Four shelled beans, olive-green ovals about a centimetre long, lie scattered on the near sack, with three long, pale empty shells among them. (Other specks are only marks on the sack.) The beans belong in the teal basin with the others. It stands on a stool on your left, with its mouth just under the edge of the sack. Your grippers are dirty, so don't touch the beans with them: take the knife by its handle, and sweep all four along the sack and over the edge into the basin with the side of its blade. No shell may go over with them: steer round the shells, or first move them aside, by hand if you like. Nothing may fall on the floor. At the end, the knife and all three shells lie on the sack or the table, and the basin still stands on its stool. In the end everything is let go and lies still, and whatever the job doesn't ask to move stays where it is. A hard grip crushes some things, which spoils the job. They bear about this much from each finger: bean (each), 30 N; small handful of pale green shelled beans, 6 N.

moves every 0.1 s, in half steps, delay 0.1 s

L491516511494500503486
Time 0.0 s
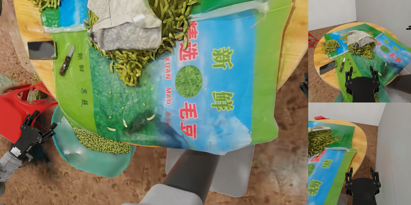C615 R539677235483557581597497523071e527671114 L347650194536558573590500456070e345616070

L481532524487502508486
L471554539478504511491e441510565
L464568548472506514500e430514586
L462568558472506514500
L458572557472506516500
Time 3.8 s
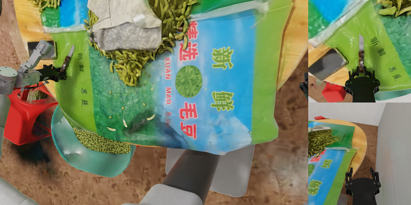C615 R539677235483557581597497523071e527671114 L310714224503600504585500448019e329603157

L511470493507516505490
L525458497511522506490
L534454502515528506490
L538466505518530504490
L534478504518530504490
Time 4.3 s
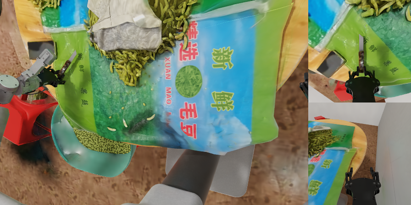C615 R539677235483557581597497523071e527671114 L314707222498599511573509432019e325601147

L532486504517532506490
L534488504517532506490
L538490505515532506490
L540492503515532506490
L538494503515532506490
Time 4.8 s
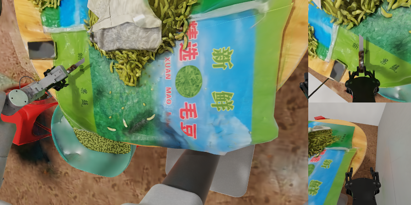C615 R539677235483557581597497523071e527671114 L321704222495596526548525416019e321606133

L538494501516532504490
L538490503516532504490
L538492503515530506490
L538494503515532506490
L538496501515532506490
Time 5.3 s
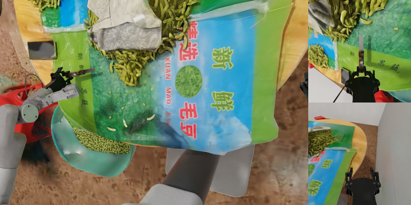C615 R539677235483557581597497523071e527671114 L330703222497592540519539410019e321614122

L534494500515530506490
L536494501515532506490
L534496500515532508490
L533498498513532508490
L534502498513532508490
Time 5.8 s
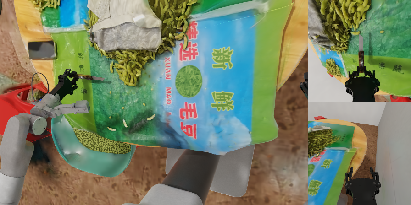C615 R539677235483557581597497523071e527671114 L338701222504586552488552415019e322617114

L532506500515532508490
L535514496513530506490
L533520494511528506490
L527520495507522505490
L517518494504516503490
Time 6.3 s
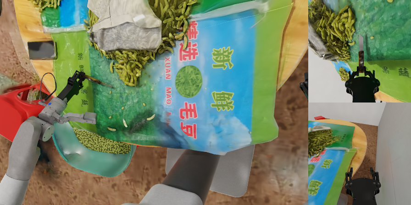C615 R539677235483557581597497523071e527671114 L346703222513579560462560430019e322618112

L508508497502508500490
L502504498
hold
hold
L500508500498504500490
L498516498496506497490
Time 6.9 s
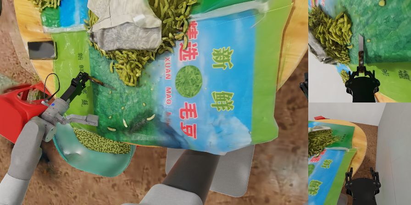C615 R539677235483557581597497523071e527671114 L348705222516578560458561432019e322617112

L495512491
L492504485
L489500476
L487500472
L486500466
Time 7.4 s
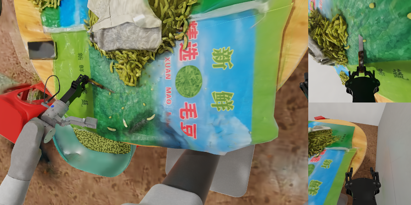C615 R539677235483557581597497523071e527671114 L346707218518579559457560433019e323618109

L483500459
L482500455
L480500455
L482500455
L482500455e527516447
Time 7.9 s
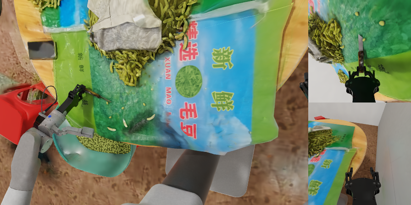C615 R539677235483557581597497523071e527671114 L342707208518579559457560433019e327619098

L482500453e529522445
L479498457
L479498457
L480500455
L482504455e534520456
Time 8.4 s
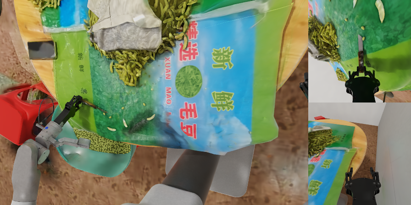C615 R539677235483557581597497523071e527671114 L337707196518579559457560433019e333621086

L482506455e538526457
L481504459
L479502459
L480502455
L480502455e539518467
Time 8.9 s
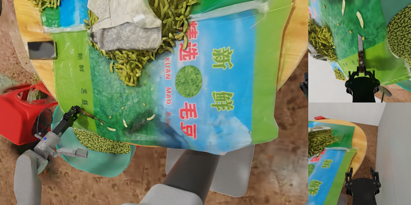C615 R539677235483557581597497523071e527671114 L333708185518579559457560433019e340624077

L478502455e541526467
L475500458
L475500458
L475500456
L476504454e533518480
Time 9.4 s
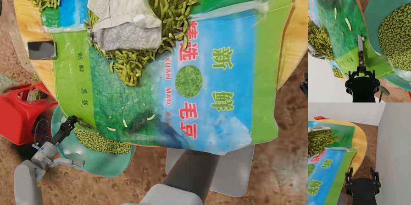C615 R539677235483557581597497523071e527671114 L328708174518579559457560433019e348625070

L478506455e533522482
L483486476
L491466489
L516470516502510500490
L539482541500520500490
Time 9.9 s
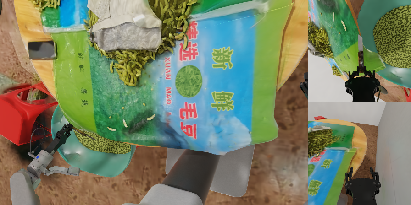C615 R539677235483557581597497523071e527671114 L325705167518579559456560433019e351626067

L561490571500530500490
L578496585502534500490e444516555
L583496591502536498490
L583496591500536498490
L581496591500536500490
